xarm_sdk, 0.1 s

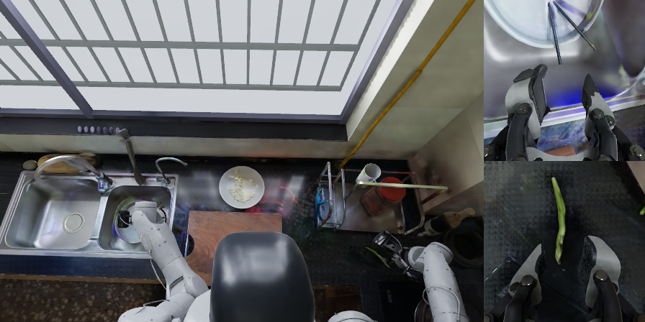R 282 -553 245, 20 20 -96, 72 -69 1, 39. L 429 429 219, 26 22 -94, 96 3 28, 36. Camera 70 14 1516, 44 2 -90, 3 -100 -1
right.set_servo_cartesian([281.8, -553.3, 244.7, 179.7, -16.3, 46.1])
right.set_gripper_position(273)
left.set_servo_cartesian([428.6, 428.8, 218.9, 163.6, -11.8, 95.0])
left.set_gripper_position(253)

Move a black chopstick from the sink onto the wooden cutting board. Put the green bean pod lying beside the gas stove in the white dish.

right.set_servo_cartesian([280.4, -553.4, 243.5, 179.8, -16.1, 46.1])
right.set_gripper_position(267)
left.set_servo_cartesian([430.9, 438.3, 179.9, 165.0, -10.2, 97.7])
left.set_gripper_position(236)
